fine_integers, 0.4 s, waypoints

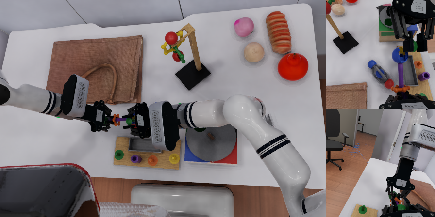R 268 42 194, 2 90 -43, 95 12 28, 21. L 287 120 127, -1 -43 -91, -100 1 1, 9. Camera 134 -204 831, 25 23 -94, 5 -97 -22
26809,4247,19398,-13298,-18011,-11473,2074,28655,12014,12683,19661,-19834,4318,907

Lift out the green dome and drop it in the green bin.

27254,-2038,17187,-14733,-17746,-10316,1045,28693,12017,12686,15379,-24028,5245,0
